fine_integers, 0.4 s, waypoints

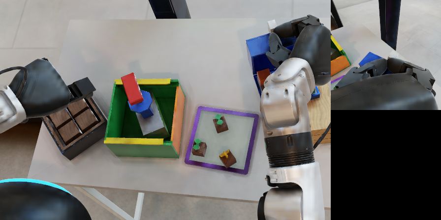R 442 -171 166, 59 69 -42, 76 -65 -1, 0, tips -18 88 123, -17 91 119, -51 43 53. L 315 191 159, 15 20 -97, 46 -88 -12, 98, tips 23 19 125, 25 129 125, 47 33 51. Camera 1 -199 854, 40 25 -88, 12 -97 -23
44238,-17136,16583,-21068,-9586,-13428,0,-1845,8774,12298,-1723,9149,11902,-5066,4264,5329,31541,19148,15870,-28822,-6850,-2843,9800,2339,1903,12525,2510,12949,12536,4715,3319,5072

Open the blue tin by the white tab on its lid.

44368,-17099,16565,-20977,-9654,-13481,0,-1845,8781,12294,-1723,9149,11902,-5066,4264,5329,31543,19148,15874,-28820,-6848,-2846,9800,2339,1903,12525,2510,12949,12536,4715,3319,5072
